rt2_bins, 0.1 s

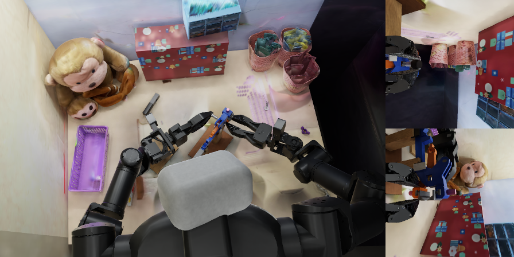R 456 -154 115, 59 78 -19, 78 -61 -9, 24. L 475 -73 146, 48 -88 -1, 1 -1 100, 20. Camera 6 15 1266, 35 -2 -93, -10 -99 -2

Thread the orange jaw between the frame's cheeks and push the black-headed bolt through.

0 128 128 128 128 128 128 255 127 127 129 128 128 128 255
